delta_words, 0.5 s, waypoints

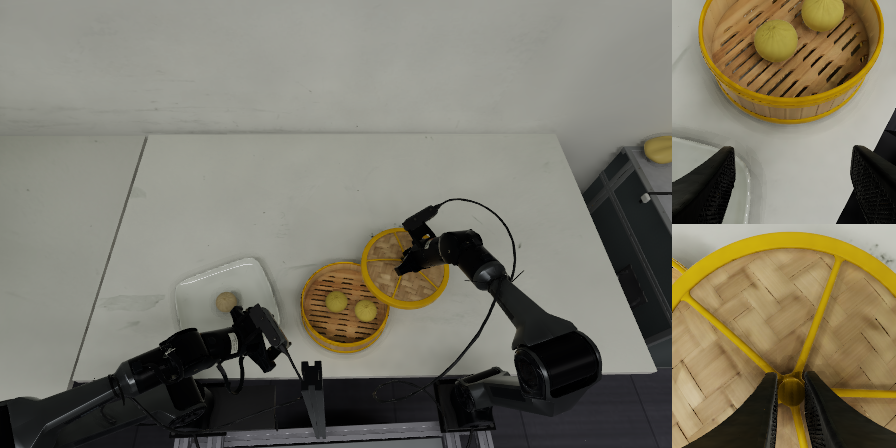R 184 843 442, -26 90 35, 82 1 58, 14. L -114 842 262, 55 74 39, 57 1 -82, 65. Camera 987, 1 84 54, 100 -1 0

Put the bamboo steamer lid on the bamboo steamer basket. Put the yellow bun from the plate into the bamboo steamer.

R left 119 up 2 near 58 tipaway 1 ccw 15 close 14 L right 2 up 2 away 2 tipright 1 open 1
